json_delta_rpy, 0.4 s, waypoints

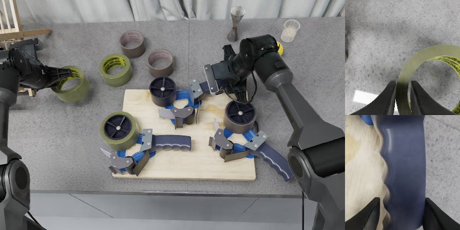R 457 -116 59, 28 19 -94, 92 23 32, 41. L 438 384 102, 43 8 -90, 19 -98 0, 14. Camera -3 -19 722, 47 7 -88, 3 -100 -7

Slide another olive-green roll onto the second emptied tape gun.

{"right": {"position": {"x": -0.2, "y": 0.1, "z": 0.1}, "rotation": {"roll": 0.0, "pitch": 0.1, "yaw": 0.0}, "grip": 0.25}, "left": {"position": {"x": 0.3, "y": 0.9, "z": 10.6}, "rotation": {"roll": 0.3, "pitch": -1.2, "yaw": 0.6}, "grip": 0.00}}
